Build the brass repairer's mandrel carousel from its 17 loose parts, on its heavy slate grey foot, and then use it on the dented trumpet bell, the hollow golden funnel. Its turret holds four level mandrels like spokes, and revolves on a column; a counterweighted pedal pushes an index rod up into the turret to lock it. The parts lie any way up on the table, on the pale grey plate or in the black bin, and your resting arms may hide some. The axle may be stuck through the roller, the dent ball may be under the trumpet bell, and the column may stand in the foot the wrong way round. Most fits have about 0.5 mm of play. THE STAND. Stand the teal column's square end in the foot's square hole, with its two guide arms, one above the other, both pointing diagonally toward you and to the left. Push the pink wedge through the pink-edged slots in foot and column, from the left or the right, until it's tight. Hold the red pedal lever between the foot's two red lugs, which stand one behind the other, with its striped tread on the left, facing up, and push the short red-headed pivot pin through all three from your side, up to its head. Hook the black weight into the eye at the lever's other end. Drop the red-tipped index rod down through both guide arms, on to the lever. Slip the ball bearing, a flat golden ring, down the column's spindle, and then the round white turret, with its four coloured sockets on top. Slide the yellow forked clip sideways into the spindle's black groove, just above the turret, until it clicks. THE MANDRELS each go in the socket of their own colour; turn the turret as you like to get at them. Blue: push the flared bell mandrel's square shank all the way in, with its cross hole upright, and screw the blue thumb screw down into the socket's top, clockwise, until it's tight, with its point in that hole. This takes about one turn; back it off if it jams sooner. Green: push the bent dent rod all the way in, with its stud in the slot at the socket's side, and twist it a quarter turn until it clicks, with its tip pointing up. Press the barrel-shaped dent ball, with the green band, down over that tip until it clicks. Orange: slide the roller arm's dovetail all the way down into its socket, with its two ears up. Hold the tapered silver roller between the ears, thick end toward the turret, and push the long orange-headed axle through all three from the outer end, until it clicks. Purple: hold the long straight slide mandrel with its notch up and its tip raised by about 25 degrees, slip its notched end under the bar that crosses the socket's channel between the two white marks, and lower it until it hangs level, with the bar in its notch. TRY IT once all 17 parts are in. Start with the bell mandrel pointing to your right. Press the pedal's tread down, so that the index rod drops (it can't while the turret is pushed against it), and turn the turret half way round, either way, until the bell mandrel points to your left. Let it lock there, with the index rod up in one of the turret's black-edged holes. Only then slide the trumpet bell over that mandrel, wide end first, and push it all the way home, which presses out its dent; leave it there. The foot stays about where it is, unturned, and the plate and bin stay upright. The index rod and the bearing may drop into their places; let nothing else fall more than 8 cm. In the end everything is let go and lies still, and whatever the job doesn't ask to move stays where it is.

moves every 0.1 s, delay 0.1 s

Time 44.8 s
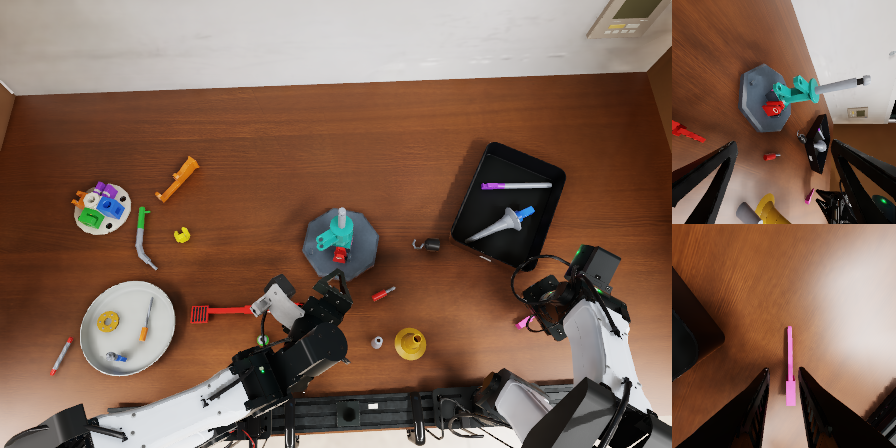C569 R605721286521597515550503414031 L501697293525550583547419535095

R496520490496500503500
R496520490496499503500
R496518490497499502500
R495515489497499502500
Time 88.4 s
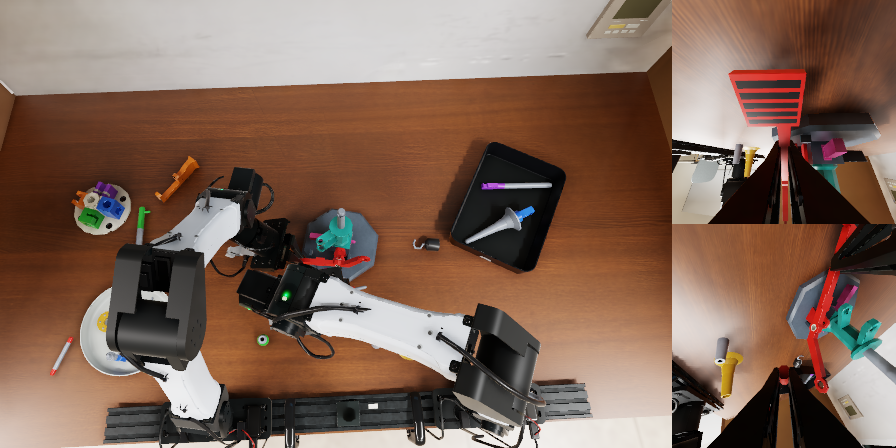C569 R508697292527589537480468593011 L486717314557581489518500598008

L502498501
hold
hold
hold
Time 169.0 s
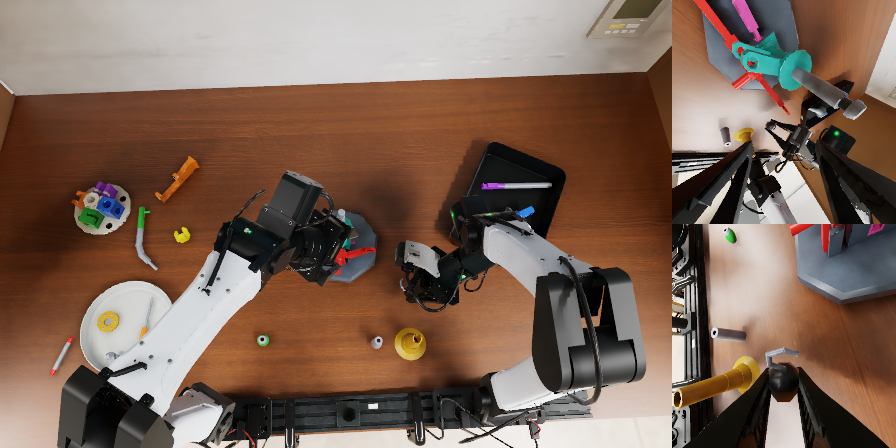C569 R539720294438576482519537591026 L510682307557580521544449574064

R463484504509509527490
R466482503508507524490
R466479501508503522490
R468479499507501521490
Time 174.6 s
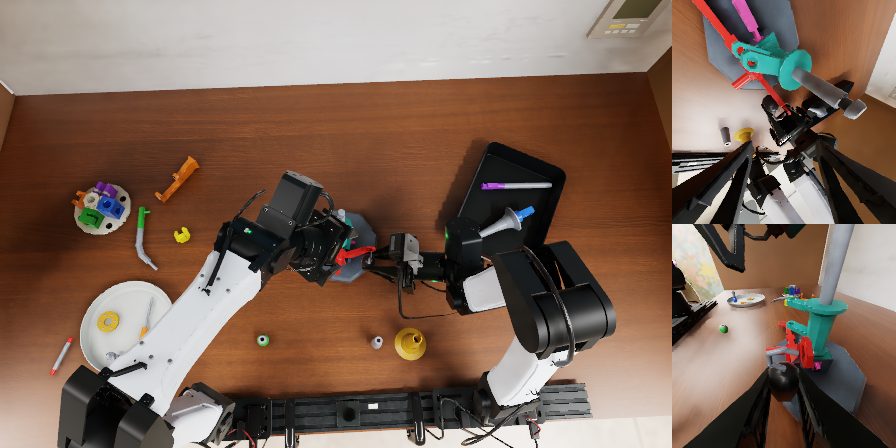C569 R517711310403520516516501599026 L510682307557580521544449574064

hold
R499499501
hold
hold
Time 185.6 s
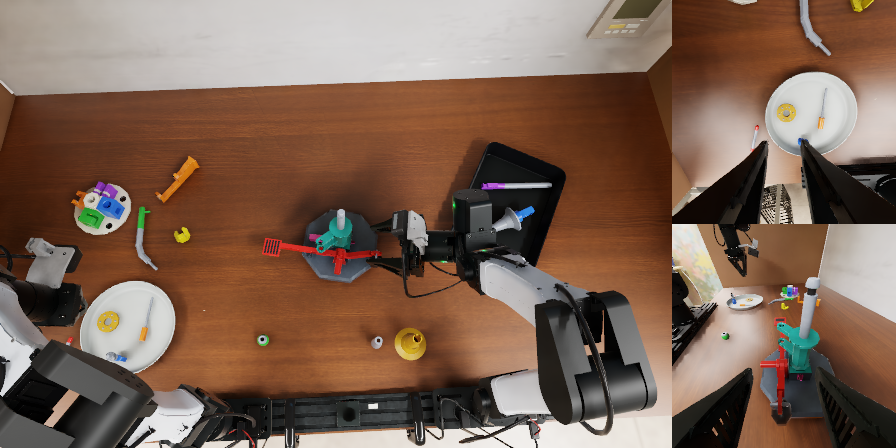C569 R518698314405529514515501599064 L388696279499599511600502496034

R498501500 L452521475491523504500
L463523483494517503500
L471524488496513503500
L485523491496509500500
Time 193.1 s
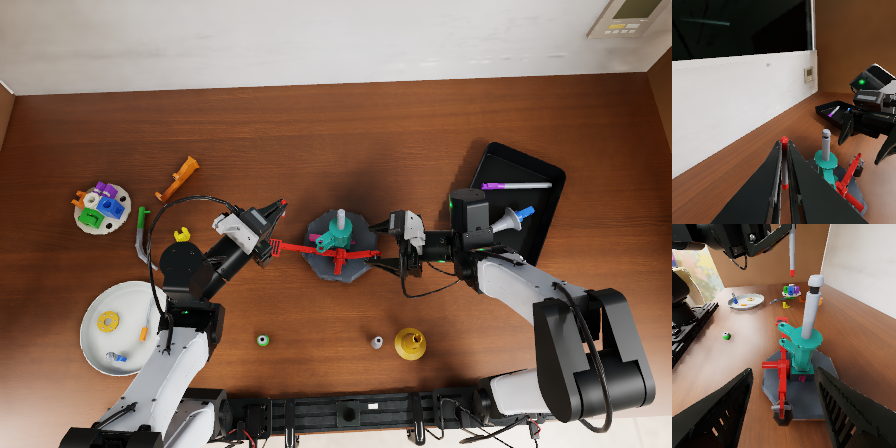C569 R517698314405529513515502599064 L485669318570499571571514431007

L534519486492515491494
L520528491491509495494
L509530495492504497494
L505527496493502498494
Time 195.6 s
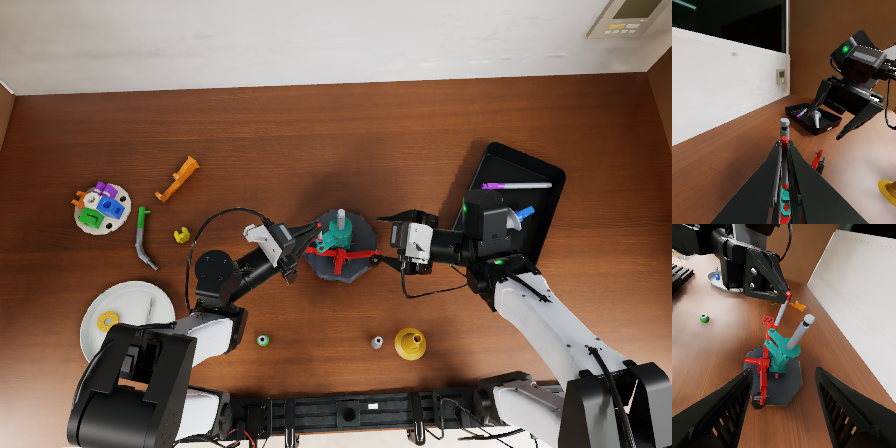C569 R520686315411535530514459590064 L497681313582498557557499418007

R487507495527500490500
R487518493517501493500
R489520493512502494500
R491523492505502495500
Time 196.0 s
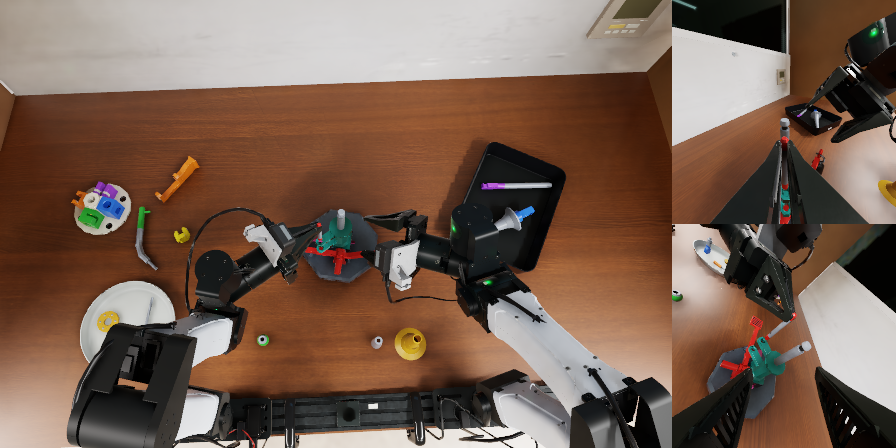C569 R514683314412529537508432573064 L497681313582498557557499418007

R493528490500501495500
R497524493498502496500
R500517495498502497500
R502511498499503498500
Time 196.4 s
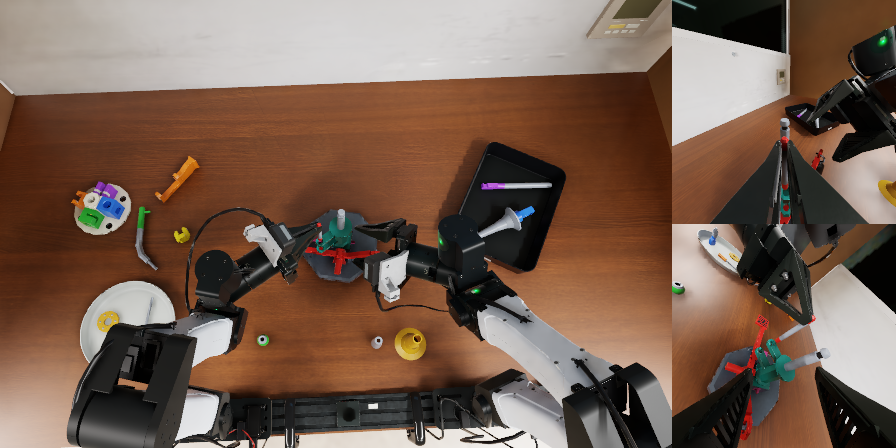C569 R512688312412530536505430571064 L497681313582498557557499418007

R502510497499502498500
R502510497498502498500
R502510496498502498500
R502508498
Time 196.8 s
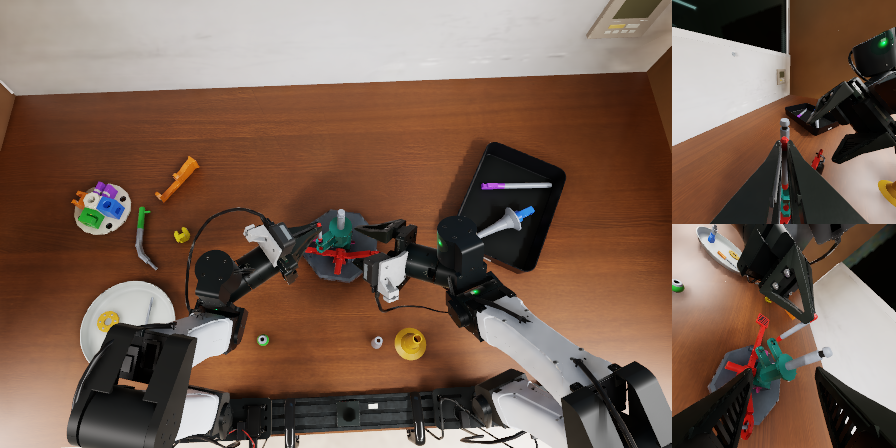C569 R512689312412531537505430571064 L497681313582498557557499418007

R501504499
hold
hold
hold
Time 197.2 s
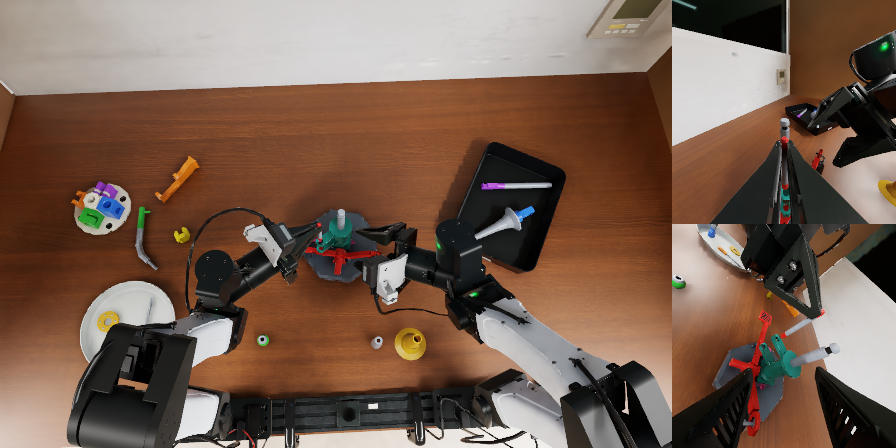C569 R512690311413533538505430572064 L497681313582498557557499418007

hold
L501502499500500499494
L501505498500500498494
L501508498
L500512500494500499494
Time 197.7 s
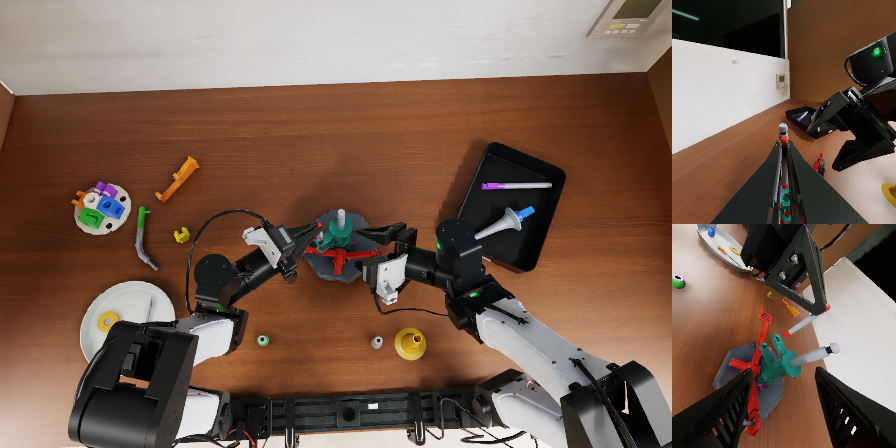C569 R512690311414533538505430572064 L497680313582495557557501418007

L500508501496500499494
L500507501496499499494
L500507501496499500494
L499507501496500500494
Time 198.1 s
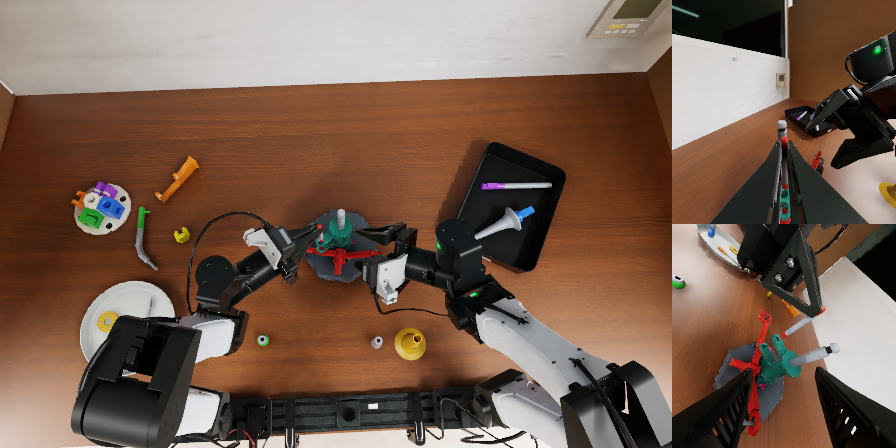C569 R512690311414533538505431572064 L497681312582495557557500418007

L499505501
L499504501
L499502501
hold
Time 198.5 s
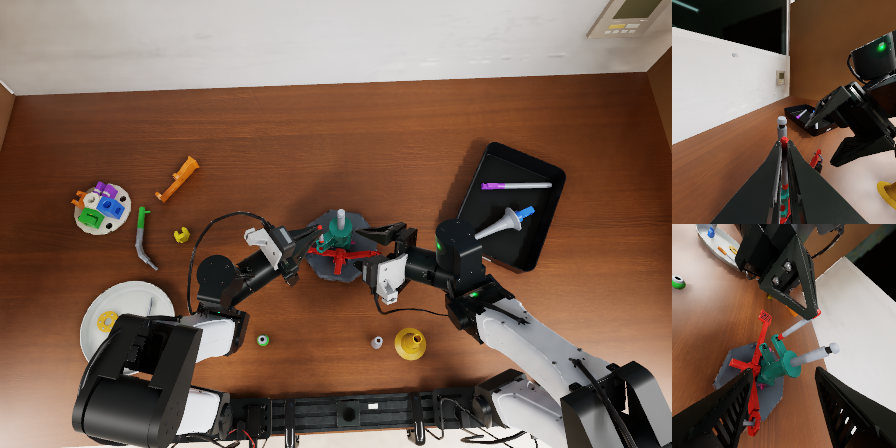C569 R512690311413533538505430572064 L497682312582497557557497418007

hold
L499500502501499500494
L499500502
L500499501
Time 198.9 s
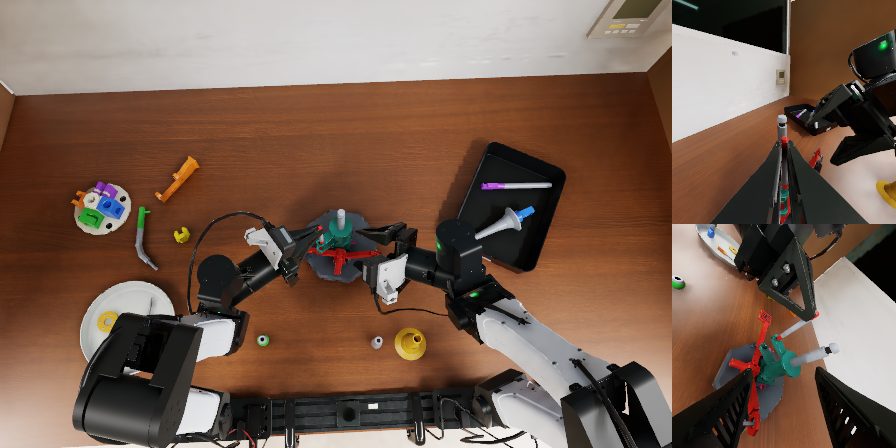C569 R512690311413533538505430572064 L497683312582497557557497418007

L500498500
L500497500
L500497500
L500498500
hold
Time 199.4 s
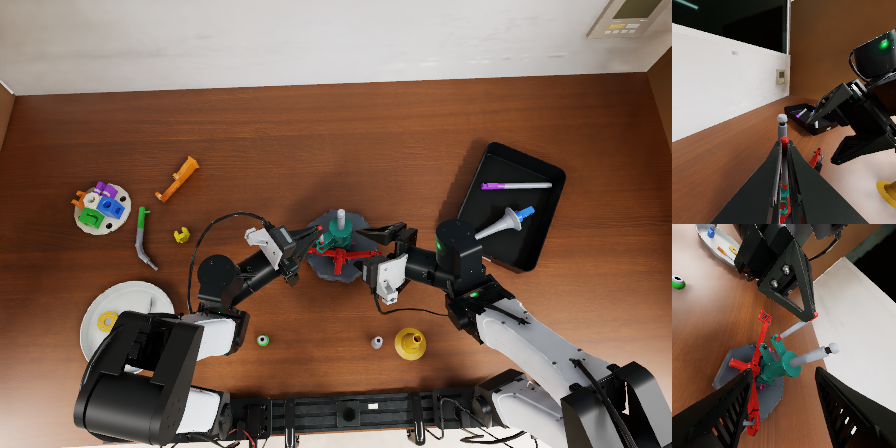C569 R512690311413533538505430572064 L497683313582497557557497418007

hold
hold
hold
L498500500
L497500501501499501494
L498500501
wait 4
L498500500501500501494
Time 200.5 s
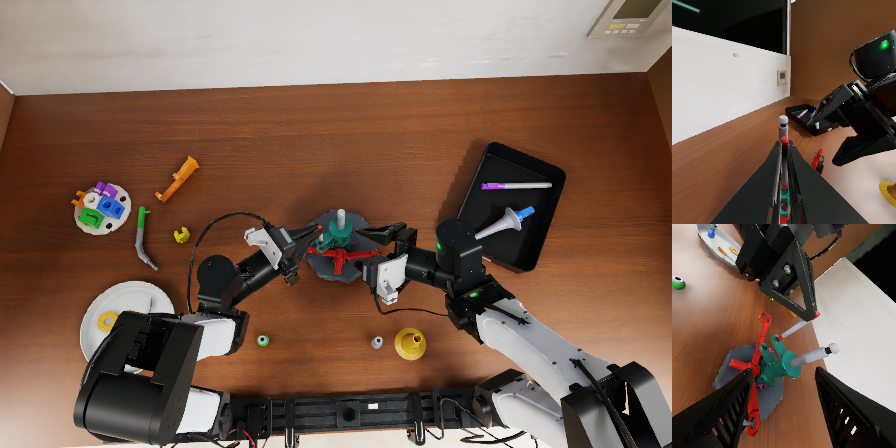C569 R512690311413532538505430572064 L497683313582497558558498418007

L498500500
hold
L501500499
hold
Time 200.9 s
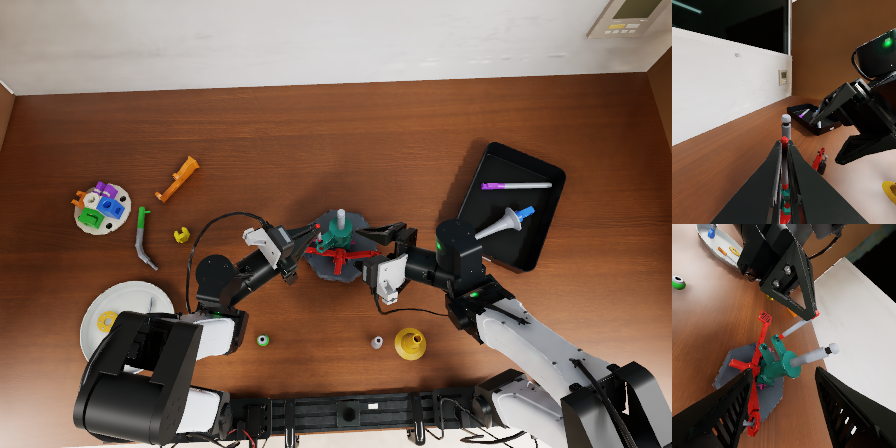C569 R512690311413532538505430572064 L496683313581497559559499419007

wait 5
L501499499500501499494
hold
hold
L500501500
hold
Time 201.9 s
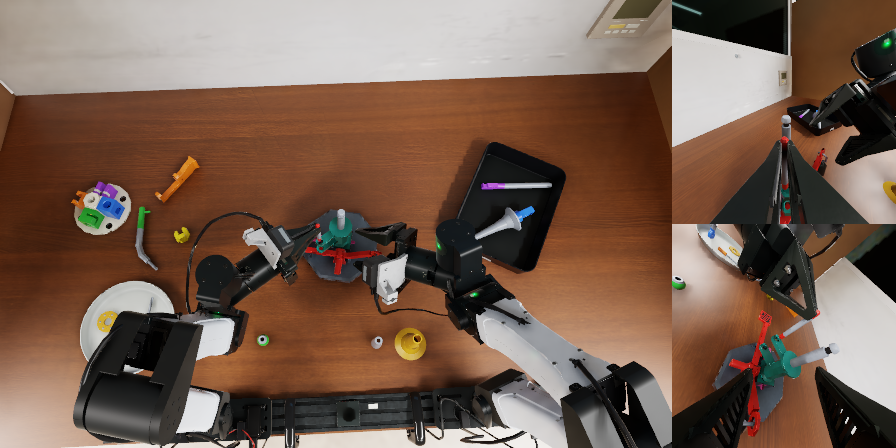C569 R512690311413532538505430572064 L496682313581496559559500419007

L501502500
L501503500
hold
hold
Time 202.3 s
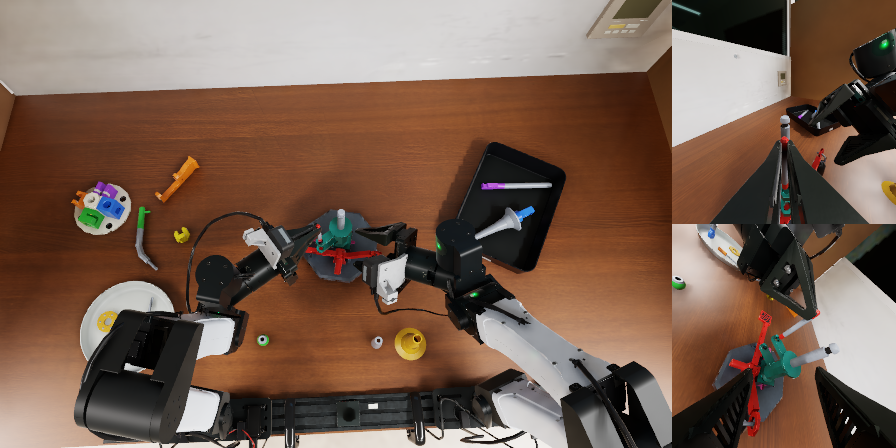C569 R512690311413532538505430572064 L497683313581496558558499418007

hold
L500501500
L501502500
L501503500
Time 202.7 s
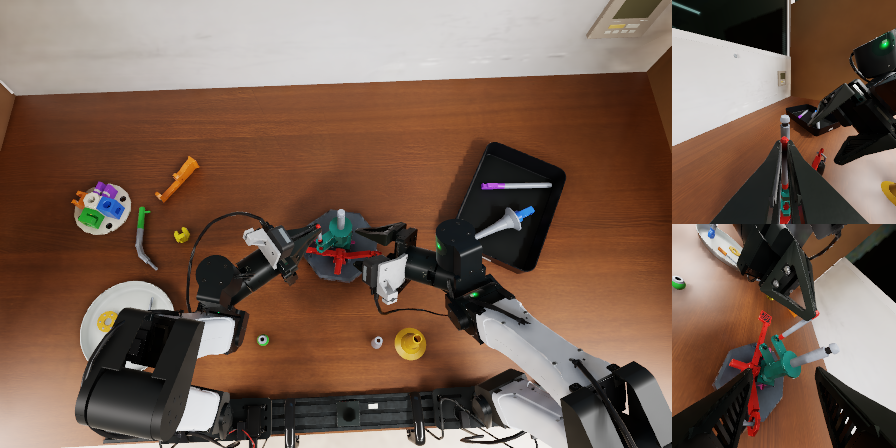C569 R512690311413532538505430572064 L497683313581496558558499418007

L500503500
L500503500
L500503500
L500504500
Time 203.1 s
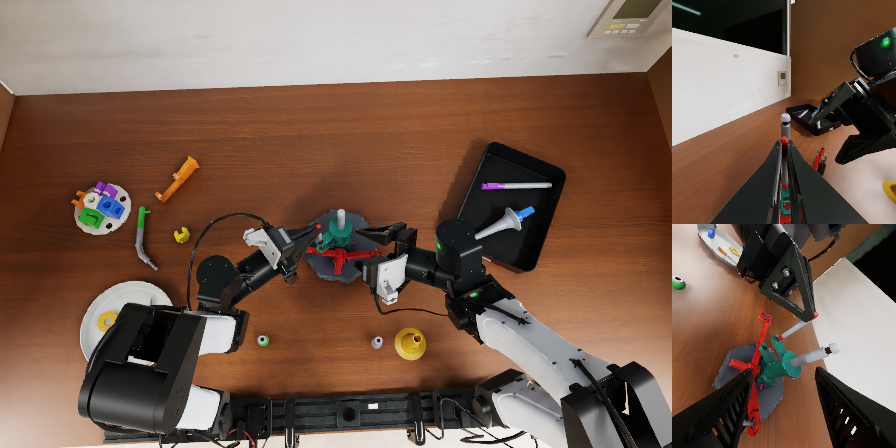C569 R512690311413532538505430572064 L497683313581496558558499418007

L500504500
L500504500
L500504499
L499504500
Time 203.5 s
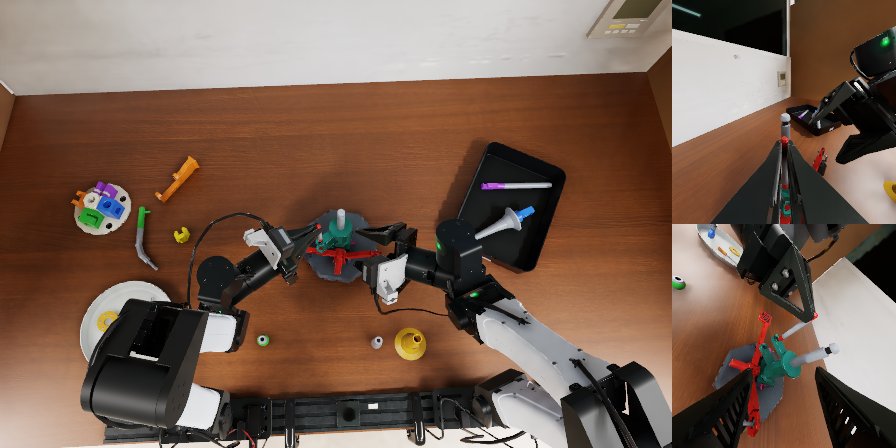C569 R512690311413532538505430572064 L497684313582495558558499418007

L499504500
L499504500
L500503500
L499503500
L499503500
L499503500
L500503500
L500503499
L500503499
L500503499
hold
L501494502
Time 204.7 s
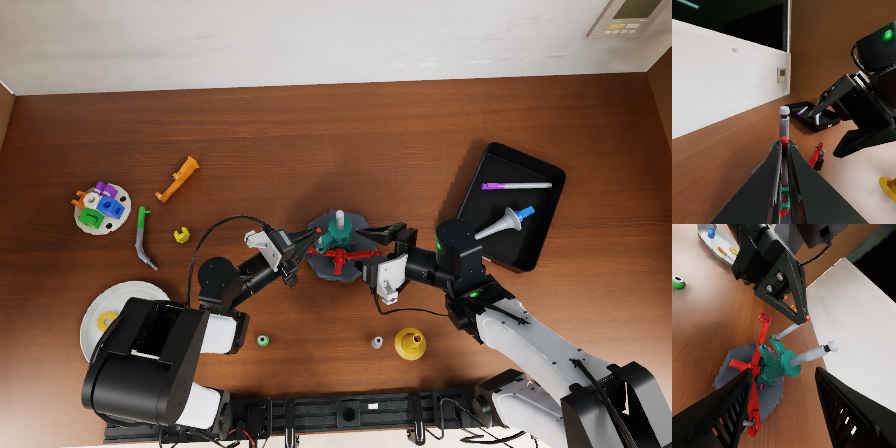C569 R512690311413532538505430572064 L497686312582498558558497418007

L501494502
L501491502
L501489502
L501490503
L502489503504500500494
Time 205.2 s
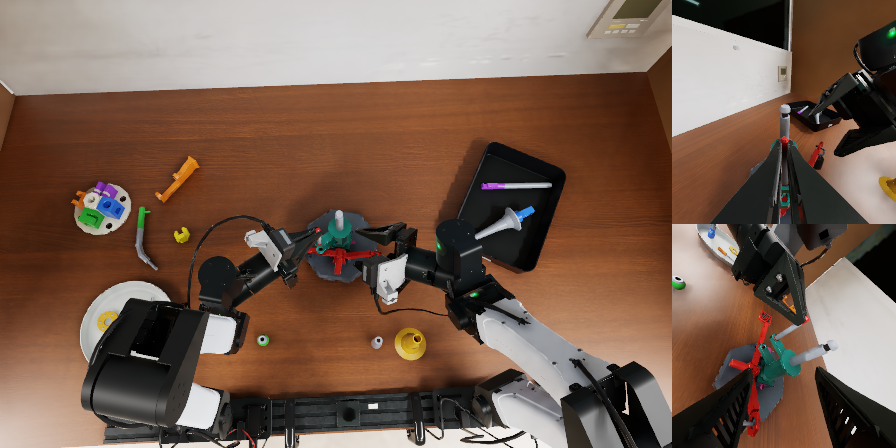C569 R512690311413532538505430572064 L496686313581499558558496419007

L501489503504500500494
L502490503504500500494
L502490502504500499494
L501491502504501499494
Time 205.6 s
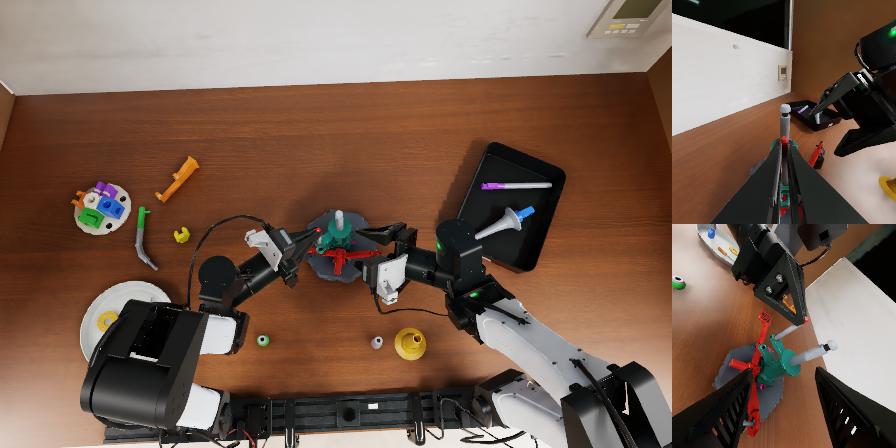C569 R512690311413532538505430572064 L496687313581499558558496419007

L501492501504501499494
L501494501503501500494
L501495502
L501495502
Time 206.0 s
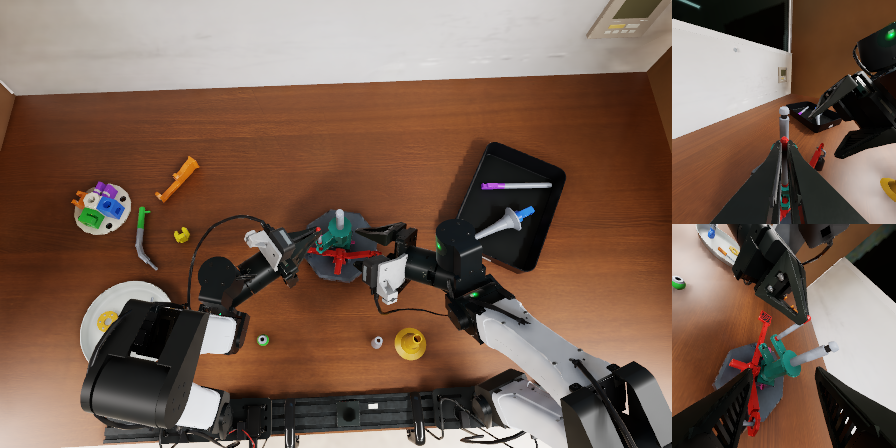C569 R512690311413532538505430572064 L496686313581498558558497419007

L501495502
L501494502
L501495502
L501495502
L501495501
L500496501
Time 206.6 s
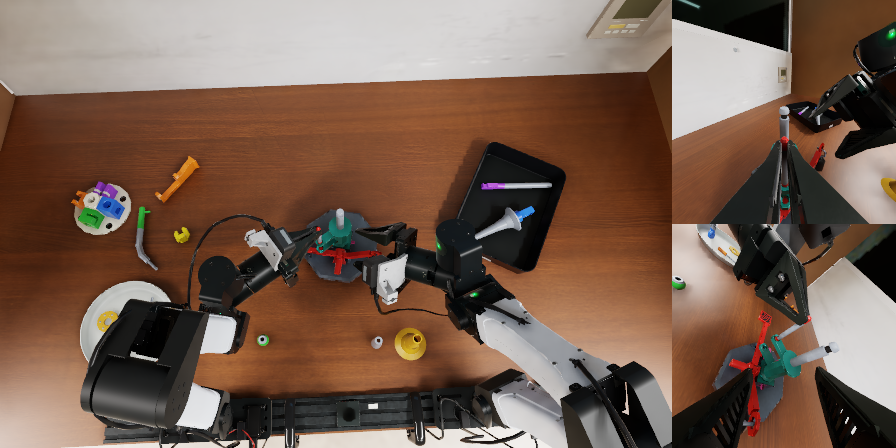C569 R512690311413532538505430572064 L497686313581498558558497419007

L500497501
L500497500
L500497500
L500498501
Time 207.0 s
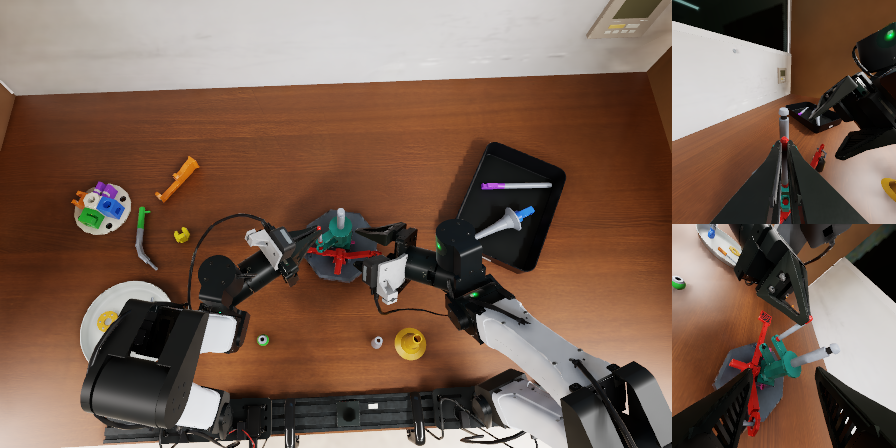C569 R512690311413532538505430572064 L497685313582498558558498418007

L500498501
L499498500
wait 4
L499501501
L499502500
L499504500
L500506500
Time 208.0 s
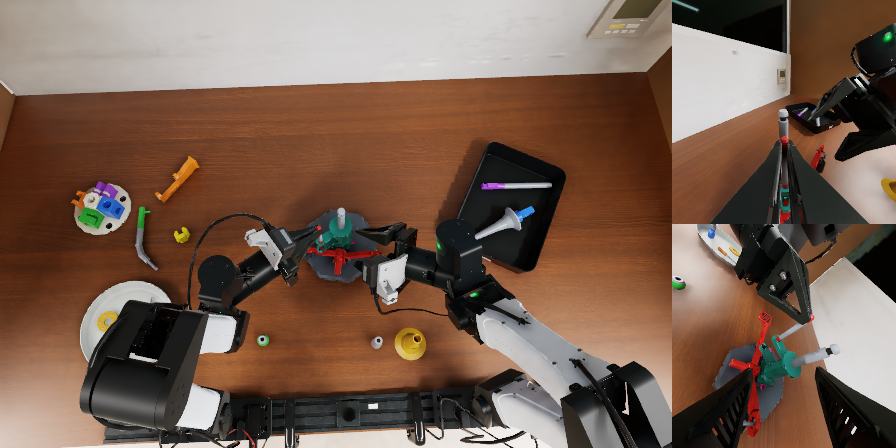C569 R512690311413532538505430572064 L497684313582497557557499418007

L500511500
L500516500497499500494
L500515500496499500494
L500515499495500500494
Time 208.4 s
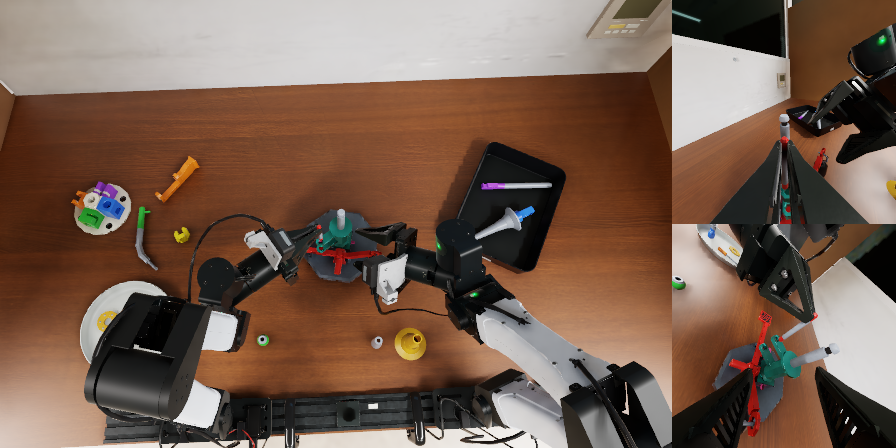C569 R512690311413532538505430572064 L497684313582493557557502418007

L499515500494499500494
L499515500494499501494
L499515499494499501494
L499515499494499501494
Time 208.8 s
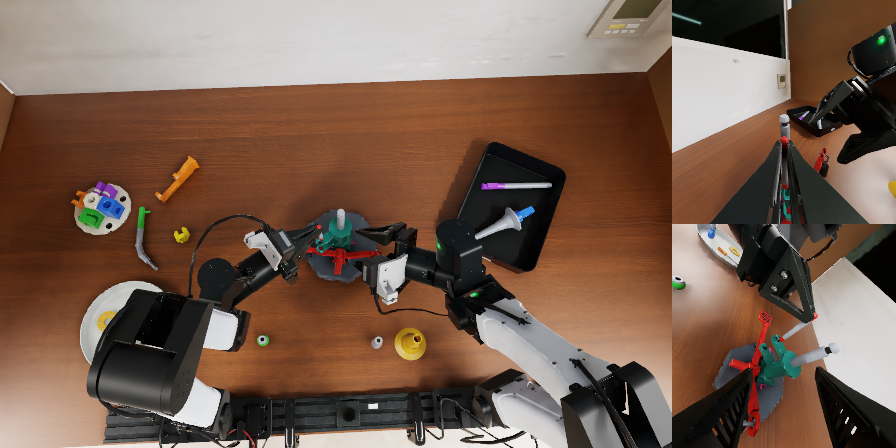C569 R512690311413532538505430572064 L497684313582493557558503418007

L499514499494499501494
L499514499494499501494
L499514499494499500494
L499512499495500500494
L499513499494500501494
L499513499494500501494
L499512499494500501494
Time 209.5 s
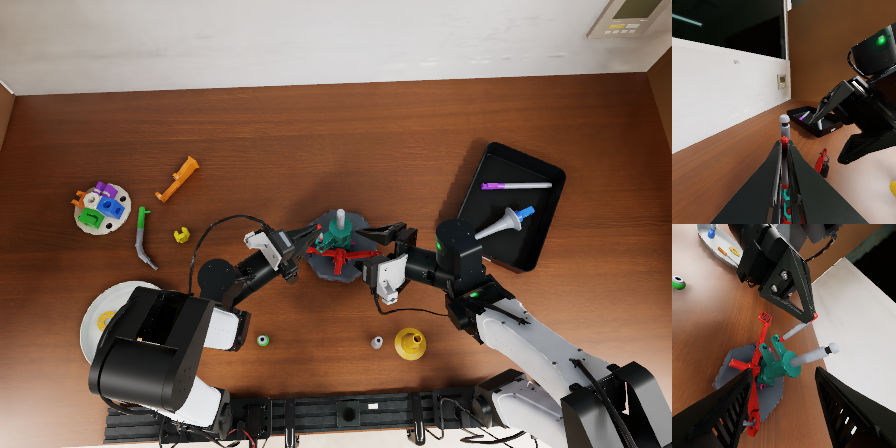C569 R512690311413532538505430572064 L497684313582492557558503418007

L500512498494500501494
L500512498495500501494
L499512498494500501494
L499512499494500501494
L499512498494500501494
L500512498494500501494
L500504499497500500494
L500496501500500500494
L499496501
L499496500
L500497500
L500497500
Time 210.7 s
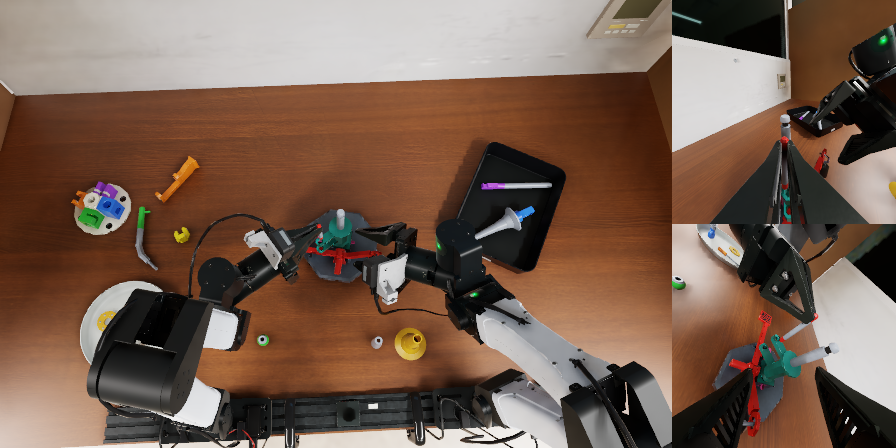C569 R512690311413532538505430572064 L497684314582493557558502418007

L500497500
L500497500
L500497499
L500497499
L500498499
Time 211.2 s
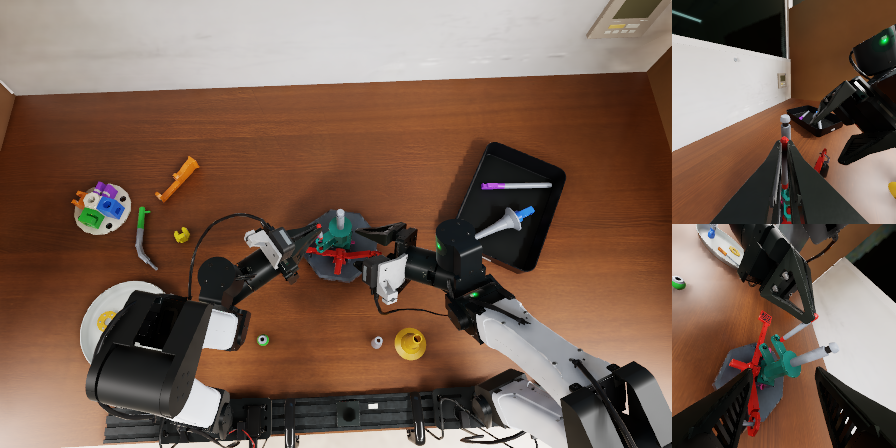C569 R512690311413532538505430572064 L497684314582493557558502418007

L500498499
L500498499
L501498499
L501498499
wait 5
R503505500
R505510501501500500500
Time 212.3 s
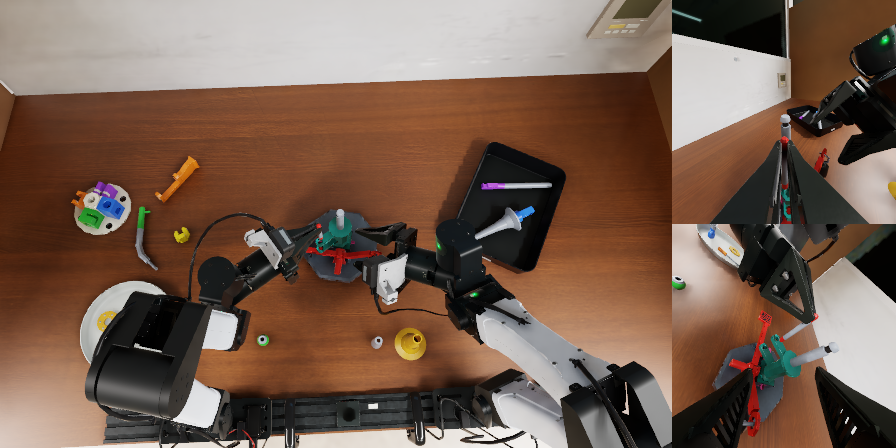C569 R512690311413532538505430571064 L497684314582494558558502418007

R505511500
R504512499
R504508500
R503506501
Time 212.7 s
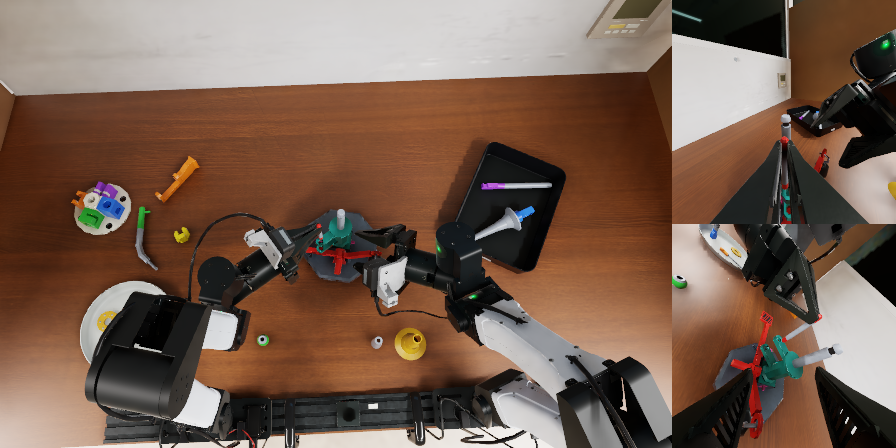C569 R512691311413531537505429570064 L497684314582494558558502418007

R504506501
R504506502
R503505501
R502503501
hold
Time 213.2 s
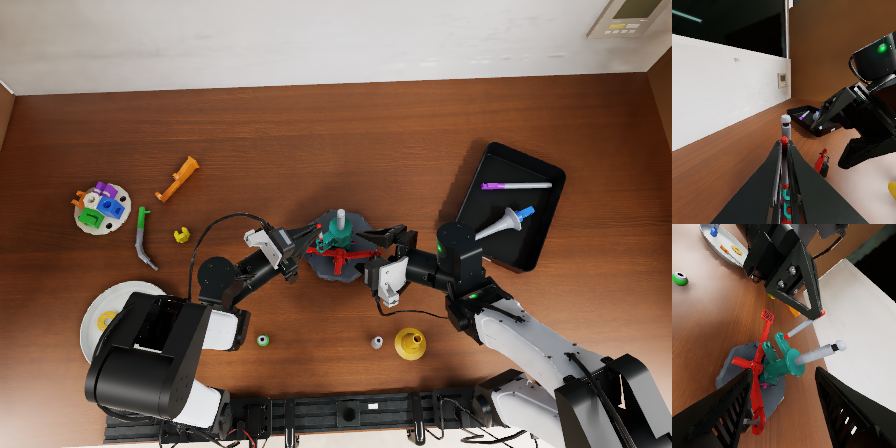C569 R513692311413532537505430571064 L497683314582494558558502418007

hold
hold
hold
L499500499497500501494
L498500498495500502494
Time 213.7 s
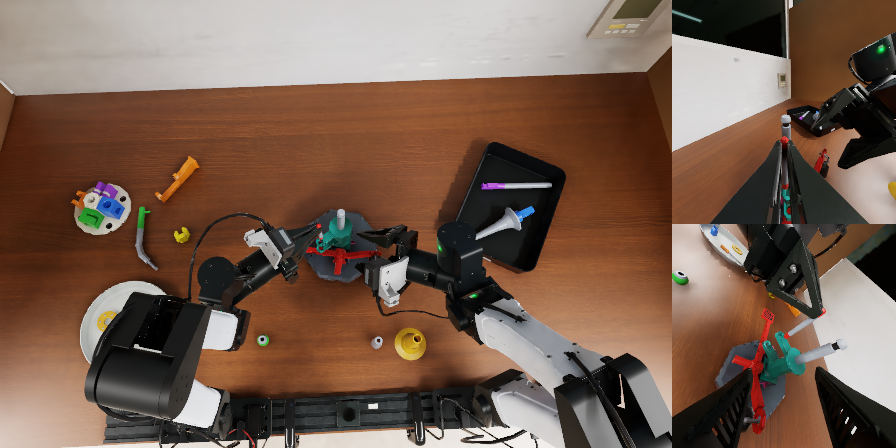C569 R513693311413532538505430571064 L497683314582494558558501418007

L498499498497500501494
hold
L499502500
L499502500
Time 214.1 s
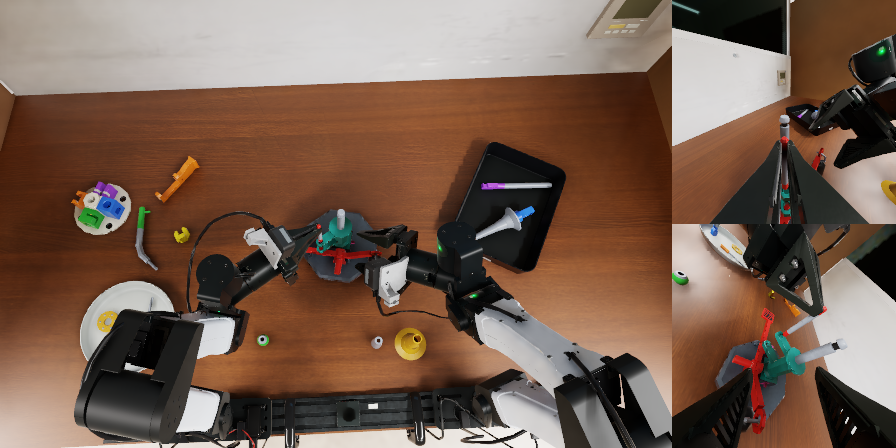C569 R513693311413532538505430571064 L497683313581497558558499418007

L499502500
L499502500
L499502499
L500502499
L500502499
L500502499
L500502499
L500502499
L501502499
L501504498498500501494
L500506498
L500502499
L501498500
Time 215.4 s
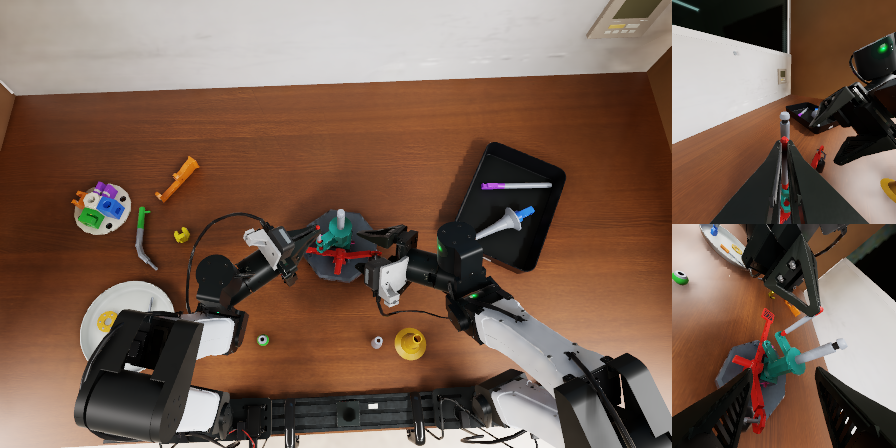C569 R513693311413532538505430571064 L496684313581498558558499419007

L501497501
L501496501
L501496501
L501496501
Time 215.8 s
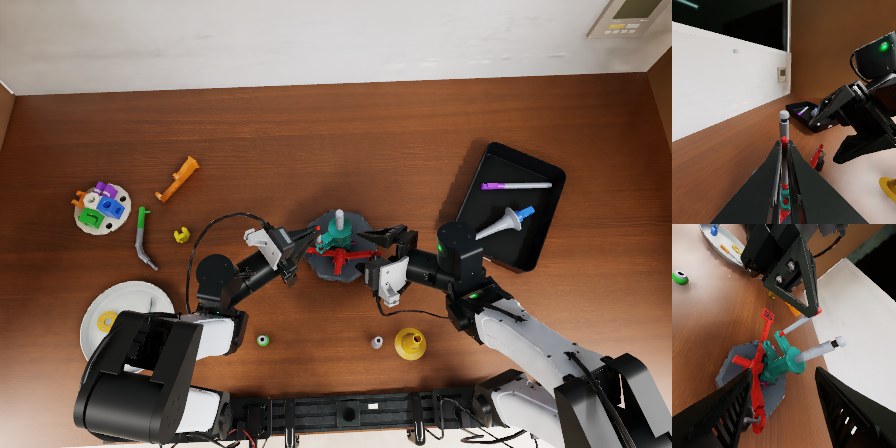C569 R513693311413532538505430571064 L496684313582499558558498418007

L501496501
L500496501
L500496501
L500496501
L500497501
L500498501
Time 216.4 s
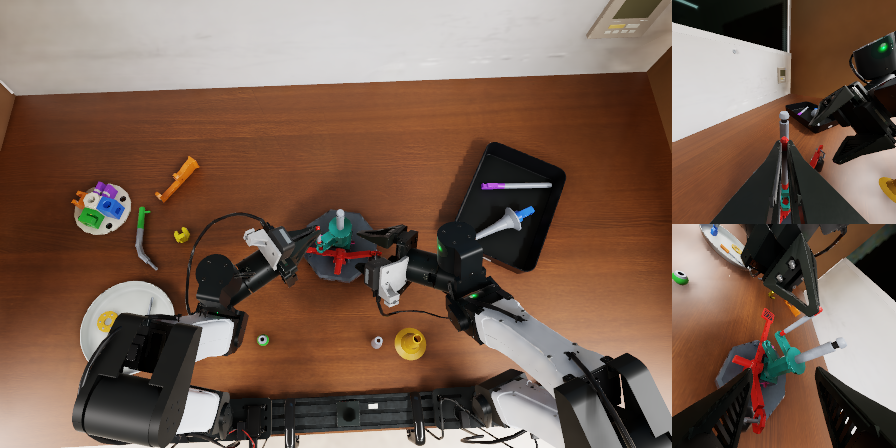C569 R513693311413532538505430571064 L496684313582499558558498418007

L500498502
L500498502
L500498502
L500498501
L500498501
L500498501
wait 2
L501500500
L501502500500501499494
L500501500
L500502501500500500494
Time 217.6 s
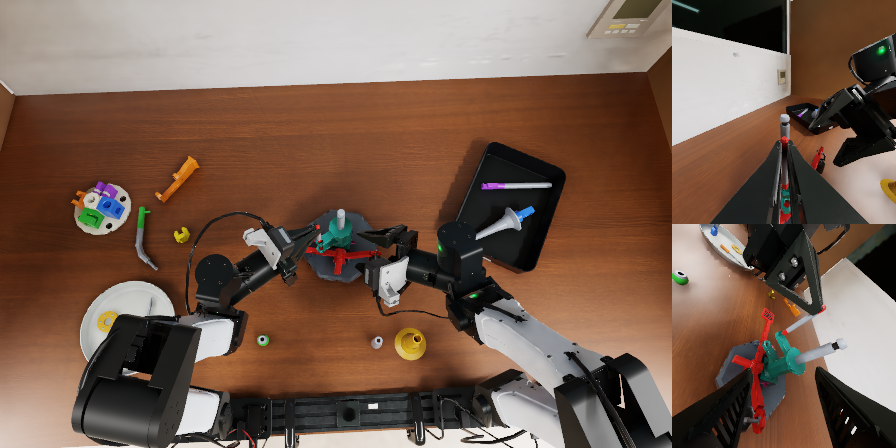C569 R513693311413532538505430571064 L496683313581497558558500418007

L500504501
L500504501
L500504500
L500504500
L500504500
L500504500
L500504500
L500504500
L501503500
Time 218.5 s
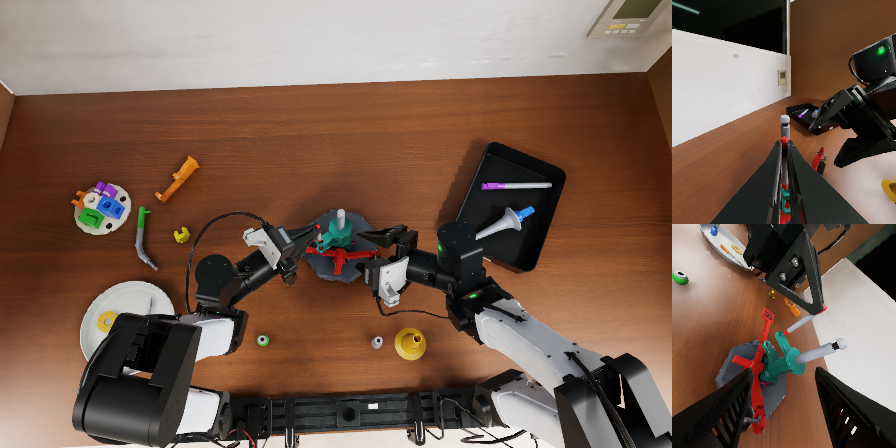C569 R513693311413532538505430571064 L496683313581497558558500418007

hold
hold
hold
L500501500
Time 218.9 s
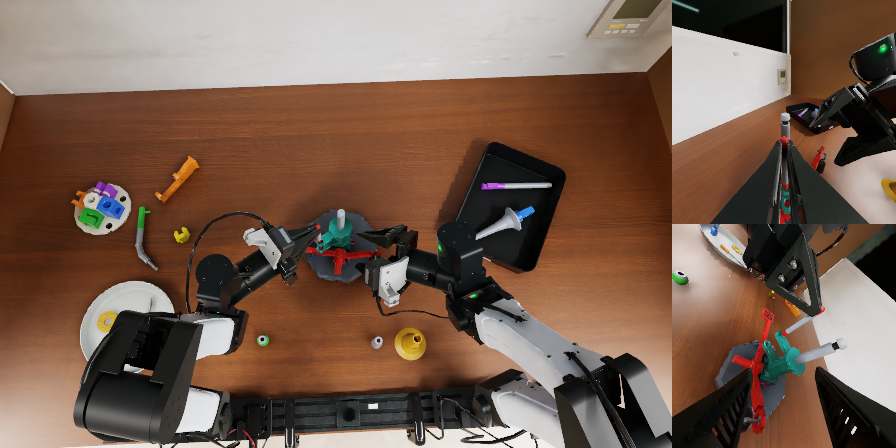C569 R513693311413532538505430571064 L496683313581497558558499418007

L501503499
L501503499
L500504499
L501504499
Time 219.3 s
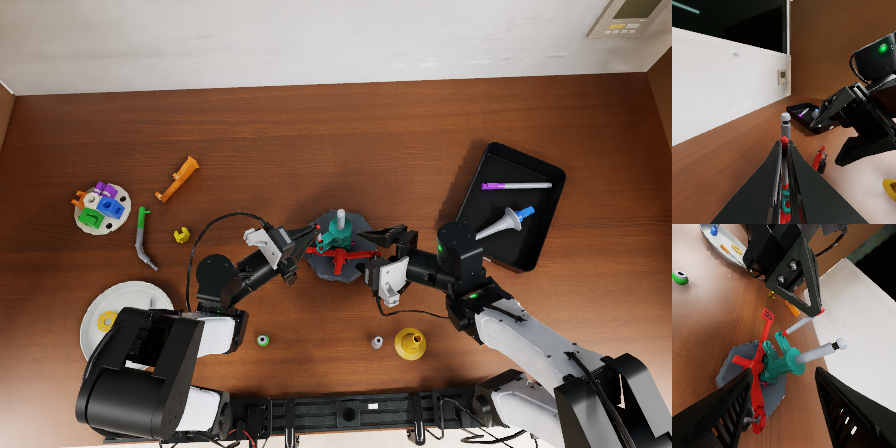C569 R513693311413532538505430571064 L496684313581497558558500418007

L501505499
L501505498
L501506498
L501505498
